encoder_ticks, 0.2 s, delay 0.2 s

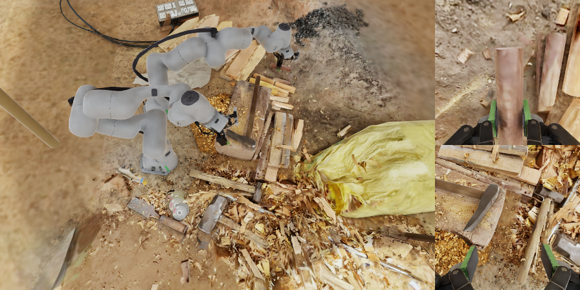R joints -2 -62 -8 -161 -5 125 -7, 346 -245 371, 44 0 -90, 3 -100 1, 88. L joints 8 56 14 -63 -15 125 44, 769 420 74, 12 2 -99, -34 -94 -6, 34. Camera 260 -875 1524, 3 45 -89, 100 -7 0
2021,1344,1957,216,1996,3468,1968,88,2137,2688,2210,1326,1877,3467,2553,34

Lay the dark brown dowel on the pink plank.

2021,1344,1957,216,1996,3468,1968,88,2131,2666,2216,1303,1890,3454,2548,18
